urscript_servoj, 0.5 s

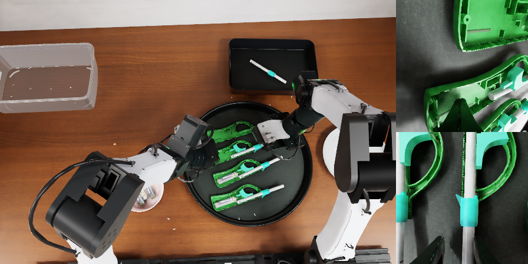R joints -1 119 74 -57 -26 -112, 321 -181 26, -17 44 -88, 95 32 -2, 25. L joints -35 108 48 1 20 -58, 289 -29 20, 19 -57 -80, 24 -76 60, 0. Camera 21 28 897, 37 -1 -93, -4 -100 0
servoj([-0.0110, 2.0697, 1.2869, -0.9896, -0.4509, -1.9609]) # right
rq_move(188) # right
servoj([-0.6155, 1.8794, 0.8396, 0.0140, 0.3533, -1.0178]) # left
rq_move(255) # left

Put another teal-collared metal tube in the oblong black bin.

servoj([-0.0039, 2.0801, 1.3045, -0.9789, -0.4455, -1.9428]) # right
rq_move(186) # right
servoj([-0.6106, 1.8907, 0.8417, 0.0049, 0.3515, -1.0243]) # left
